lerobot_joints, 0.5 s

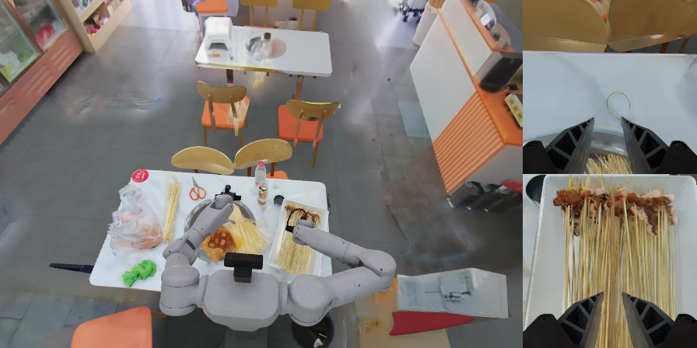R joints -20 -23 -10 -120 129 10 -63, 385 -231 122, 39 -8 -92, -20 -98 0, 17. L joints 54 -70 -43 -63 -63 30 34, 614 154 48, 70 2 -72, 3 -100 0, 28. Camera -169 -43 1407, 57 2 -82, 7 -100 3
{"right_j1.pos": -19.9, "right_j2.pos": -22.8, "right_j3.pos": -9.9, "right_j4.pos": -120.2, "right_j5.pos": 128.9, "right_j6.pos": 9.7, "right_j7.pos": -62.7, "right_grip.pos": 21, "left_j1.pos": 53.9, "left_j2.pos": -69.8, "left_j3.pos": -42.7, "left_j4.pos": -63.2, "left_j5.pos": -63.1, "left_j6.pos": 30.1, "left_j7.pos": 33.9, "left_grip.pos": 33}

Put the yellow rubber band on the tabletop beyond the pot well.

{"right_j1.pos": -18.2, "right_j2.pos": -27.3, "right_j3.pos": -9.0, "right_j4.pos": -113.4, "right_j5.pos": 129.0, "right_j6.pos": 15.7, "right_j7.pos": -59.7, "right_grip.pos": 22, "left_j1.pos": 49.7, "left_j2.pos": -74.0, "left_j3.pos": -40.6, "left_j4.pos": -50.9, "left_j5.pos": -60.7, "left_j6.pos": 26.6, "left_j7.pos": 27.7, "left_grip.pos": 32}
